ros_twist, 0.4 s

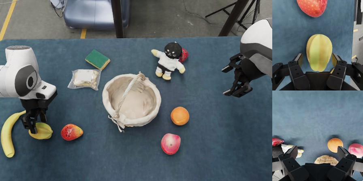R 444 -335 203, 4 34 -94, -99 12 0, 85. L 323 381 57, -55 7 -83, -82 11 56, 64. Camera 118 -26 857, 41 2 -91, 1 -100 -1

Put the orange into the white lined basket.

right_twist: {linear: {x: 0.000, y: 0.000, z: 0.000}, angular: {x: 0.00, y: 0.00, z: 0.00}}
right_gripper: {position: 0.085}
left_twist: {linear: {x: 0.001, y: 0.002, z: -0.001}, angular: {x: 0.00, y: 0.00, z: 0.00}}
left_gripper: {position: 0.064}
